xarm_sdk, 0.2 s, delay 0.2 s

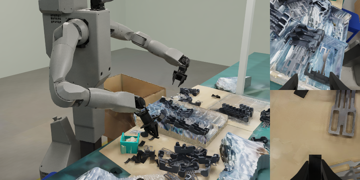R 548 -225 69, 53 1 -85, -13 -99 -9, 16. L 537 310 203, -14 -81 -56, -96 -4 29, 41. Camera 957 -1721 909, -32 88 -34, 94 34 0
right.set_servo_cartesian([547.7, -225.3, 69.3, -173.9, -31.5, -10.9])
right.set_gripper_position(151)
left.set_servo_cartesian([537.3, 310.0, 203.2, 152.9, -50.6, -66.1])
left.set_gripper_position(384)

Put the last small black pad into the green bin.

right.set_servo_cartesian([501.9, -256.1, 95.2, -175.2, -28.8, -10.3])
right.set_gripper_position(98)
left.set_servo_cartesian([537.3, 310.0, 203.2, 153.0, -50.6, -66.2])
left.set_gripper_position(394)
